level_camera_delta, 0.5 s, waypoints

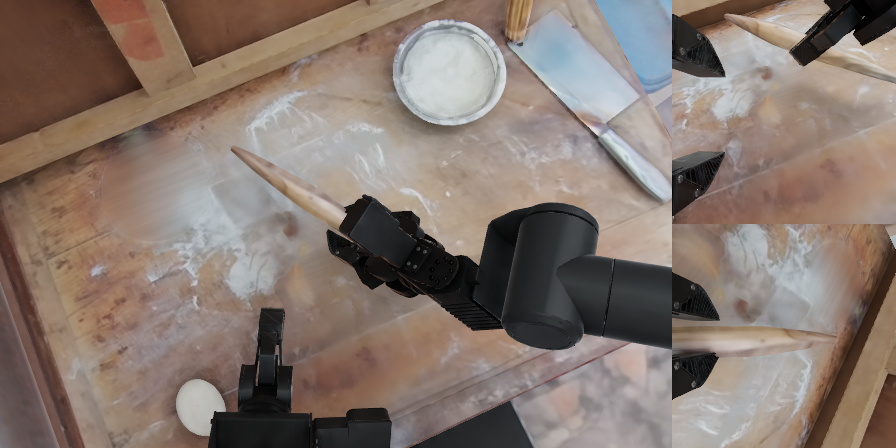R 15 1026 237, -51 75 44, 56 -10 82, 30. L -73 981 85, -1 82 57, -4 57 -82, 70. Camera 1090, 0 97 22, 100 0 0

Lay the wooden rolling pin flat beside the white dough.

R502500474510457496470 L526499525494487460500
